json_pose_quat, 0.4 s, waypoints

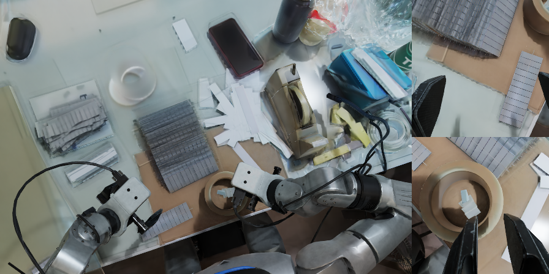R 180 -93 78, 36 42 -84, 76 -65 0, 21. L 217 119 106, 25 -52 -81, -89 -45 1, 82. Camera 157 1 837, 19 -6 -98, -31 -95 0
{"right": {"position": [0.180, -0.093, 0.078], "rotation": [0.120, -0.871, -0.400, -0.260], "gripper": 0.021}, "left": {"position": [0.217, 0.119, 0.106], "rotation": [0.165, 0.813, -0.496, 0.257], "gripper": 0.082}}

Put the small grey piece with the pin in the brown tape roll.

{"right": {"position": [0.188, -0.170, 0.069], "rotation": [0.048, -0.947, -0.151, -0.278], "gripper": 0.028}, "left": {"rotation": [0.166, 0.813, -0.496, 0.257]}}
